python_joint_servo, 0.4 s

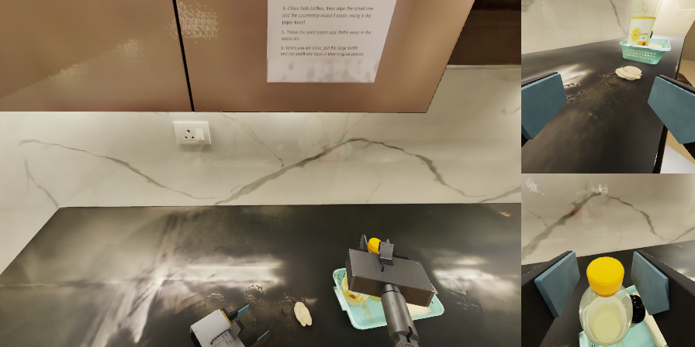R joints 105 -84 26 99 -57 -82 -103, 459 -291 268, 94 -23 -25, -23 -97 1, 53. L joints -72 -96 138 -81 -8 -2 26, 355 19 68, 62 -74 -26, -77 -64 0, 82. Torso joints 148. Base. Camera 69 1 794, 79 0 -61, 0 -100 0
right.servo_j([1.834, -1.465, 0.460, 1.735, -0.996, -1.437, -1.804])
right.gripper.move(0.053)
left.servo_j([-1.254, -1.673, 2.406, -1.408, -0.139, -0.039, 0.453])
left.gripper.move(0.082)
torso.move(0.148)
base.move(0.000, 0.000, 0.000)

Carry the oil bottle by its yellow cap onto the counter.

right.servo_j([1.837, -1.464, 0.463, 1.715, -0.994, -1.424, -1.788])
right.gripper.move(0.000)
